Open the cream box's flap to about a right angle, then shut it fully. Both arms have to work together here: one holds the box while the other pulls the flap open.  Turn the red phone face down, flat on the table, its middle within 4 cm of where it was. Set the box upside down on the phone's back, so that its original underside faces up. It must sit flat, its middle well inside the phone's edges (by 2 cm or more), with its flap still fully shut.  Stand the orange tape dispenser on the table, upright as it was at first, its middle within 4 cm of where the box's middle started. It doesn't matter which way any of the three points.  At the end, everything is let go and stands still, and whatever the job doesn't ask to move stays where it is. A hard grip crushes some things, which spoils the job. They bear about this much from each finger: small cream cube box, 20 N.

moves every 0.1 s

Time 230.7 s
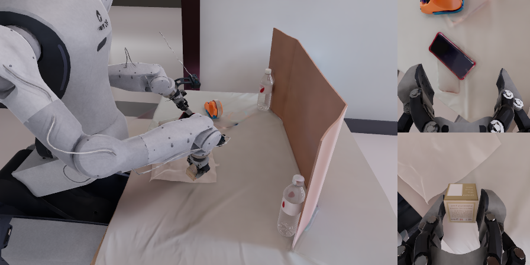C535 R501684452495592538570531436045e439614387 L492671545545577546537531412099e385616524

R499510482486474490500e515485493 L493524531490469497500
R501514480486473489500 L493523532490469497500
R499518481486473489500 L493523533490469497500
R498528486489479491500 L494523532491470497500
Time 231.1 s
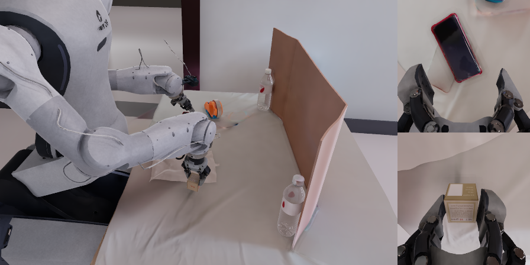C535 R500690444498599516593508465045e444609385 L489681557527583549573516434099e394619515

R498538489492485494500 L494522531491471497500
R497530492495492497500 L495519526492475497500
R497516496498498500500 L495515523494479498500
R500506500 L496510515496486499500
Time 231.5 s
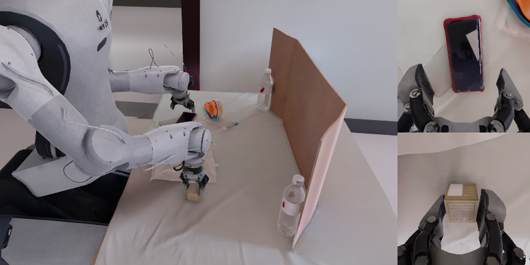C535 R499701441501600509597501477045e443610388 L487689568511588546593507465099e405621513

R501504500 L498506510497492499500
R501502500 L499503505499496500500
L499501504
L499500503
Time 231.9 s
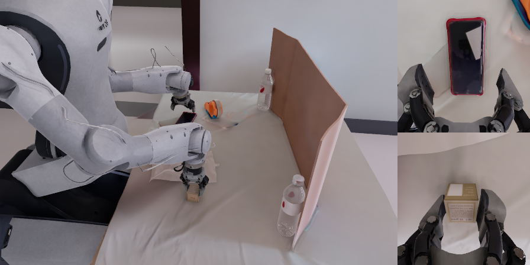C535 R500702441501600509597501477045e444610388 L487690569509589545595506469099e408621513

L499500503
L499499503
L499499503
L499500502
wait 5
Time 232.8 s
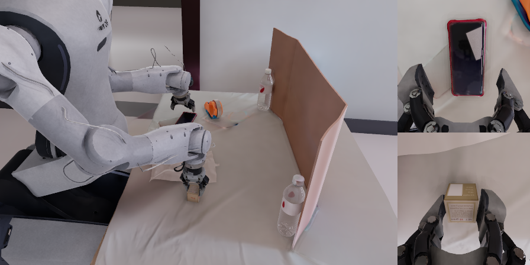C535 R500702441501600509597501477045e444610388 L487690569509589546595506470099e408621513

R500500500500500500525 L501510502
R500500500500500500525 L502519504499501499500
R500500500500500500517 L502523502
L502521503
